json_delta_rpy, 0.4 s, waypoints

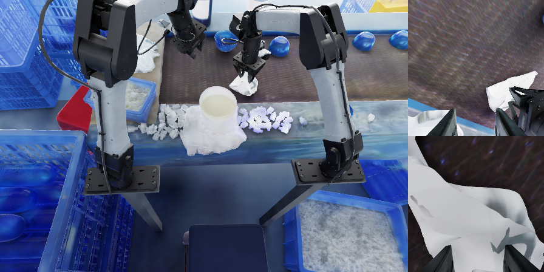R 403 -118 30, -3 -6 -100, -73 -68 7, 41. L 385 83 170, 24 -27 -93, 63 -68 36, 32. Camera -256 112 705, 51 -6 -86, -6 -100 4

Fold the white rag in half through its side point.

{"right": {"position": {"x": 6.8, "y": 17.5, "z": 0.0}, "rotation": {"roll": 3.4, "pitch": -1.0, "yaw": -0.2}}, "left": {"grip": 0.32}}
